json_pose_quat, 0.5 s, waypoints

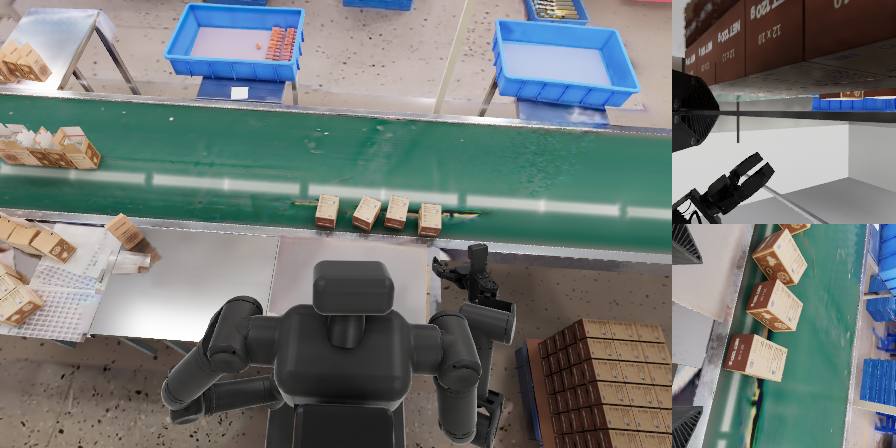R 378 -328 209, 79 22 -58, 27 -96 0, 108. L 163 -78 100, 64 -77 1, -1 0 100, 2. Camera -185 15 1343, 49 2 -87, 7 -100 1
{"right": {"position": [0.378, -0.328, 0.209], "rotation": [0.063, -0.880, -0.122, -0.455], "gripper": 0.108}, "left": {"position": [0.163, -0.078, 0.100], "rotation": [0.667, 0.663, 0.237, 0.244], "gripper": 0.002}}

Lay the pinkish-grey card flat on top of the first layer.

{"left": {"position": [0.164, -0.115, 0.086], "rotation": [0.669, 0.662, 0.235, 0.243], "gripper": 0.000}}
